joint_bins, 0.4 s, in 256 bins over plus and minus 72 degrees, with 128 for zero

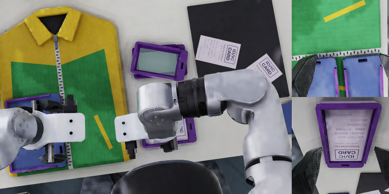R joints -77 -18 82 -2 92 88 -25, 171 -35 28, 0 -11 -99, 100 -1 0, 67. L joints -62 89 -83 -28 -28 20 -43, 182 157 73, -3 -34 -94, -100 9 0, 79. Camera 93 17 987, 15 -2 -99, -14 -99 0

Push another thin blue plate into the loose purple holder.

129 118 125 116 131 129 126 210 128 128 128 128 128 128 128 249
